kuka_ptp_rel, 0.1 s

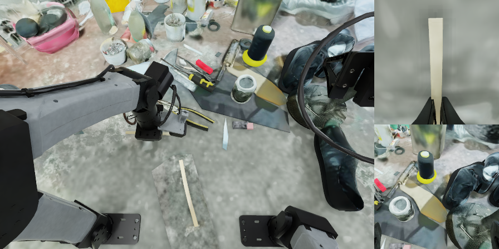R joints -18 51 66 -48 -14 -10, 273 -277 311, 85 -2 -52, -1 -100 2, 98. L joints -25 100 59 -49 -1 67, 264 110 17, 1 1 -100, -100 4 -1, 8. Camera 56 4 551, 40 1 -92, 1 -100 -1

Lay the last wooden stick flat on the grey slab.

L: PTP_REL {A1 -0.48, A2 -4.22, A3 -0.37, A4 -0.33, A5 0.07, A6 -2.83}
L: GRIP(2.5)
